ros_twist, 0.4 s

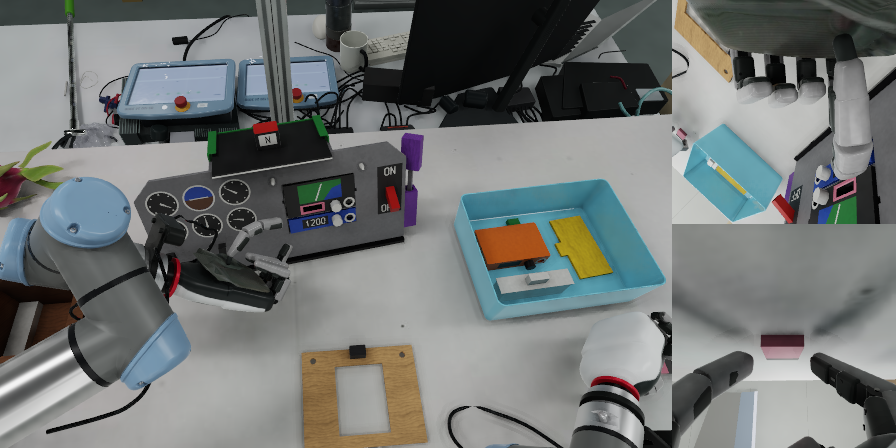R 386 -602 25, -3 -77 -64, 100 -4 0, 45, tips -6 73 238, -4 140 228, -24 81 150, -42 83 144, -64 89 139. L 611 25 125, 74 -65 -14, -39 -26 -88, 38, tips 5 84 232, 1 144 224, 19 91 151, 38 92 152, 53 88 141. Camera 216 -44 794, 53 -4 -85, -6 -100 1

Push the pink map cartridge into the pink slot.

right_twist: {linear: {x: 0.000, y: 0.000, z: -0.008}, angular: {x: 0.00, y: 0.00, z: 0.00}}
right_gripper: {position: 0.055}
right_thumb: {thumb_x: 0.000, thumb_y: 0.000, thumb_z: 0.000}
right_index: {index_x: 0.000, index_y: 0.000, index_z: 0.000}
right_middle: {middle_x: 0.000, middle_y: 0.000, middle_z: 0.000}
right_ring: {ring_x: 0.000, ring_y: 0.000, ring_z: 0.000}
right_little: {little_x: 0.000, little_y: 0.000, little_z: 0.000}
left_twist: {linear: {x: 0.000, y: 0.000, z: 0.000}, angular: {x: 0.00, y: 0.00, z: 0.00}}
left_gripper: {position: 0.045}
left_thumb: {thumb_x: 0.000, thumb_y: 0.000, thumb_z: 0.000}
left_index: {index_x: 0.000, index_y: 0.000, index_z: 0.000}
left_middle: {middle_x: 0.000, middle_y: 0.000, middle_z: 0.000}
left_ring: {ring_x: 0.000, ring_y: 0.000, ring_z: 0.000}
left_little: {little_x: 0.000, little_y: 0.000, little_z: 0.000}
